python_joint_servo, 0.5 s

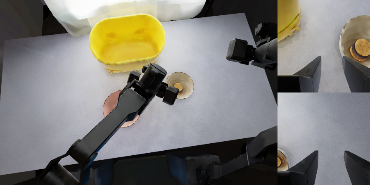R joints -20 110 121 -86 1 0, 375 -387 222, 23 -9 -97, -35 -94 1, 33. L joints -43 112 82 -21 0 -12, 374 -101 90, 46 -43 -78, -55 -83 13, 27. Camera 157 -4 757, 27 -3 -96, -10 -99 0
right.servo_j([-0.345, 1.922, 2.109, -1.508, 0.011, 0.007])
right.gripper.move(0.033)
left.servo_j([-0.754, 1.959, 1.436, -0.365, -0.004, -0.212])
left.gripper.move(0.027)

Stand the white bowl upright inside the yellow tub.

left.servo_j([-0.783, 1.975, 1.305, -0.009, -0.003, -0.258])
left.gripper.move(0.028)
